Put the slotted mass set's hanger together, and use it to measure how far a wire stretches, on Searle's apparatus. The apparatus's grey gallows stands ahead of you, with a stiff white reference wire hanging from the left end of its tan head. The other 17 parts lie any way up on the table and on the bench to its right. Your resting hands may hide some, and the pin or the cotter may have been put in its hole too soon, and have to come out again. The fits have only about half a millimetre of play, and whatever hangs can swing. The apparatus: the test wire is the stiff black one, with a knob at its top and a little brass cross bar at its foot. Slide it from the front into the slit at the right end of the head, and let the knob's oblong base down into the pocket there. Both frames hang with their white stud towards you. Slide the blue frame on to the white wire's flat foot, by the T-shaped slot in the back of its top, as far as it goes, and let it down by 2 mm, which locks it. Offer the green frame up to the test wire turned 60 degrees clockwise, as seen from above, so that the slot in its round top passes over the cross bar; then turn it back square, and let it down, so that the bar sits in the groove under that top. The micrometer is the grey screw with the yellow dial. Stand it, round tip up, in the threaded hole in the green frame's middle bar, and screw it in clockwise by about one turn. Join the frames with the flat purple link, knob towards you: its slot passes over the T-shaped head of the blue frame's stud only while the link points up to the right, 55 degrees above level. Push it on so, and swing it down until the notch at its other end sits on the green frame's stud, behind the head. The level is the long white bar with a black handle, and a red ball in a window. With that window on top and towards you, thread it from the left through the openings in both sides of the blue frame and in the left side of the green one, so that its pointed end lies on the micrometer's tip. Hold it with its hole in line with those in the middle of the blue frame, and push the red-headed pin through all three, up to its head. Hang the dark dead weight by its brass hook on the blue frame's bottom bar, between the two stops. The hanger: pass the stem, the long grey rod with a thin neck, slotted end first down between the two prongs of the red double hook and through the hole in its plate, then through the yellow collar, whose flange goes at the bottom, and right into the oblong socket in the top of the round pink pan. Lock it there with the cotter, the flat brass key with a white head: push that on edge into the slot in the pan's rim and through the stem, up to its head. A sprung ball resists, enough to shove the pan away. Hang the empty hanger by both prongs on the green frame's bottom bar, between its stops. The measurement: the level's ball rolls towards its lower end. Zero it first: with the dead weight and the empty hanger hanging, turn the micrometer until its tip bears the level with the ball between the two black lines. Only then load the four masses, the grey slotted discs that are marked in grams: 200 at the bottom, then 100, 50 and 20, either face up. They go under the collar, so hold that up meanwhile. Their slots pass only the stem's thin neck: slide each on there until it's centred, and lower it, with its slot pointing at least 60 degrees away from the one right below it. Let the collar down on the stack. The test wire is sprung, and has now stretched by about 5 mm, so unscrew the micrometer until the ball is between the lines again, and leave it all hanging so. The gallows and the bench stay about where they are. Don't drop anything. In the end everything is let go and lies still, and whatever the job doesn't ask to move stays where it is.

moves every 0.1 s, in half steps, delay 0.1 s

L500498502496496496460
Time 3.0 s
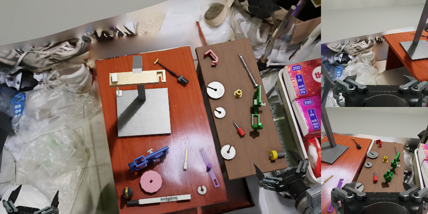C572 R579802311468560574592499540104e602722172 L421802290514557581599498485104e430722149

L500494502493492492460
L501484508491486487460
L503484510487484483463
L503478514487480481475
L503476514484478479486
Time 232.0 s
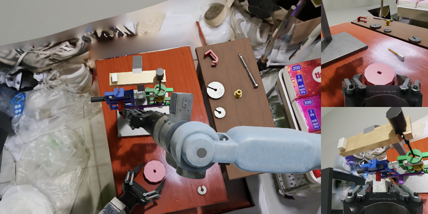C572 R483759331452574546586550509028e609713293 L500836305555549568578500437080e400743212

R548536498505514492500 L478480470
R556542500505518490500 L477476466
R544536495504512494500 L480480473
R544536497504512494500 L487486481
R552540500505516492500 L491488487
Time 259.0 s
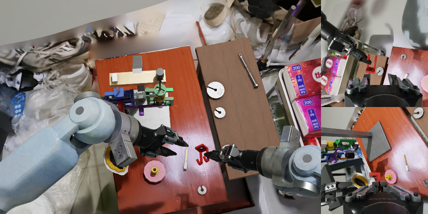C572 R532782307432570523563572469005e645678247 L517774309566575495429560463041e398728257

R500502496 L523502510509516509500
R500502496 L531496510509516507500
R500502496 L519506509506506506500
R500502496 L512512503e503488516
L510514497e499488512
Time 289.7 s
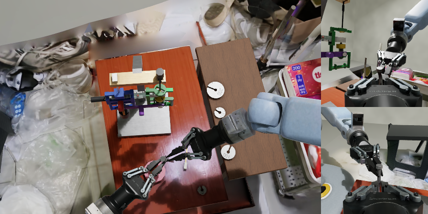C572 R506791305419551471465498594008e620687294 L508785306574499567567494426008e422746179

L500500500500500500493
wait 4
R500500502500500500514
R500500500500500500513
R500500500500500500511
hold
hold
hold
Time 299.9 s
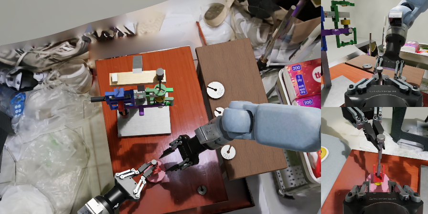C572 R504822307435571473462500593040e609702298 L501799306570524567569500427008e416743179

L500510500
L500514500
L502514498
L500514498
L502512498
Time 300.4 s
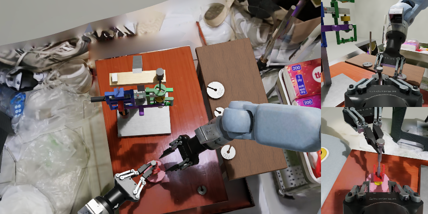C572 R504822307435571473462500593040e609702298 L501802306570524567569500427008e417744180

L500514498
L502514498
L500508500
hold
hold
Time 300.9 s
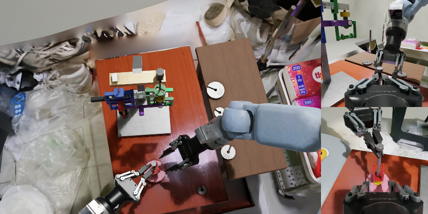C572 R504822307435571473462500593040e609702298 L501805305570525567569500427008e418745180

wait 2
L500504498502500502493
L500506498
L500510500
L500510500
L500510500
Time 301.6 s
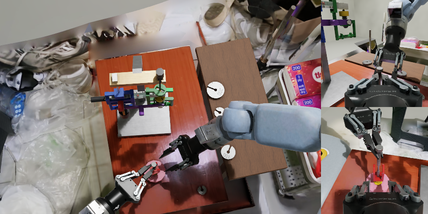C572 R504822307435571473462500593040e609702298 L501806305570524567569501427008e418745180

L500512500
L500514500
L500514500
L500512500
L500510500
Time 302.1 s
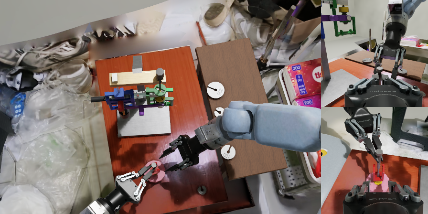C572 R504822307435571473462500593040e609702298 L501809305570524567569501427008e419746181

L500506500
hold
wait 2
L502502500498498502515
L502502500498498502515
L500500498500500500513
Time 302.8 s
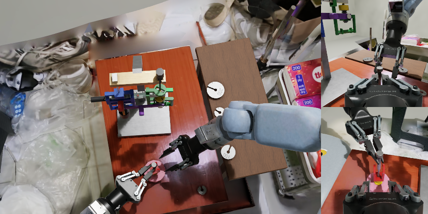C572 R504822307435571473462500593040e609702298 L501810306570525567569502428014e419746181

hold
hold
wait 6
Re513518483
Re523538462
Re529550452
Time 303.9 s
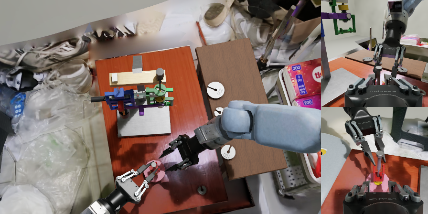C572 R504822307435571473461500592040e610705296 L501810305570525567569502428022e419746181

Re522552450
Re518552451
Re514552449
Re510552449
Re504552448
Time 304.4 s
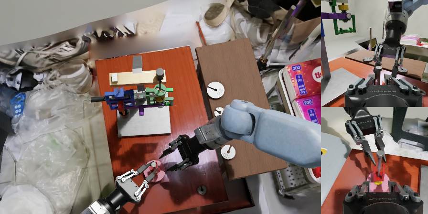C572 R504822307435571473461500592040e615718284 L501810305570525567569502428022e419746181

Re500552448
Re494552448
Re490552449
Re484552449
Re480550449
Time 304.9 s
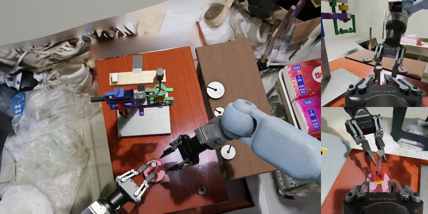C572 R504822307435571473461500592040e614731271 L501810305570525567569502428022e419746181

Re476550450
Re472548452
Re468546452
Re475532466
hold
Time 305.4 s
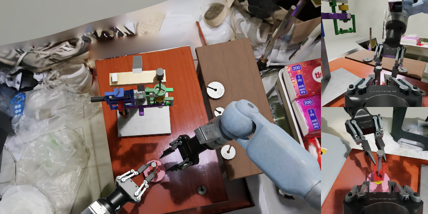C572 R504822307435571473462500592040e608742259 L501810305570525567569502428022e419746181

hold
hold
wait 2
Le475494514
Le450488530
L504500498e441484540
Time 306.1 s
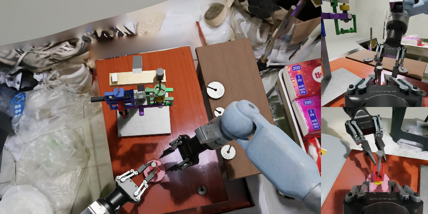C572 R504822307435571473462500593040e607744258 L500810306569525568569501428022e416745183

L508500497e443484544
L508500497e447482546
L506500498e450482550
L506502496e452480552
L506502498e456480555
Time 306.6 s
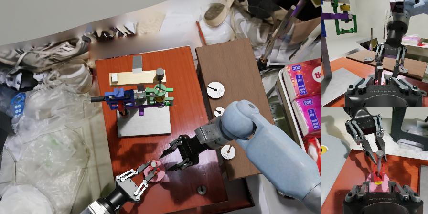C572 R504822307435571473462500593040e607744258 L500809306569525568570502428022e402740194

L506502498e458480557
L504502498e460478561
L504502496e465478563
L504502496e469478564
L504502498e473478566
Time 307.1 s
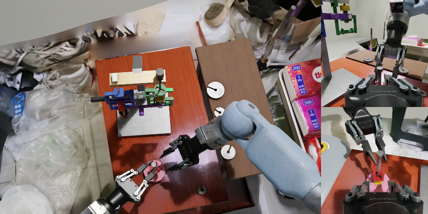C572 R504822307435571473462500593040e607744258 L500809306569525568570501428022e392735209

L504502498e477478568
L504502498e481478568
L502502496e485476569
Le489476571
Le493476573
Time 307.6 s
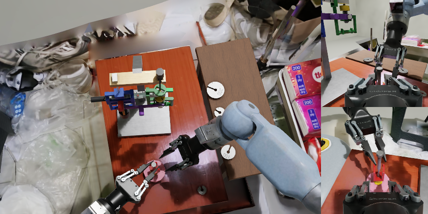C572 R504822307435571473462500593040e607744258 L501809306569525568570501428022e387729226

L504502498e497478572
L506502498e503478572
L506500498e507480572
L504502498e508482560
L504502498
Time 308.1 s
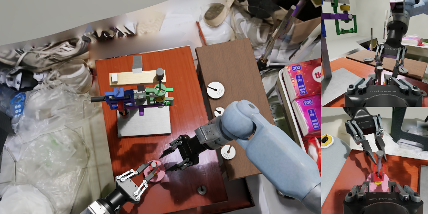C572 R504822307435571473462500593040e607744258 L500809306569525568570501428022e387724242

L504502498
hold
hold
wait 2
R510496495500506502500
R519492491500510506500
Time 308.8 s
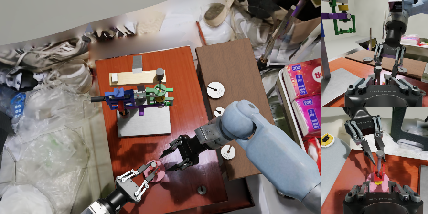C572 R504821307434571474463500593040e608743256 L501810305570525567569502428022e388723246

R535488481499518510500
R541482479499524512500
R552480470499528514500
R554474468499532518500
R560478466499532518500
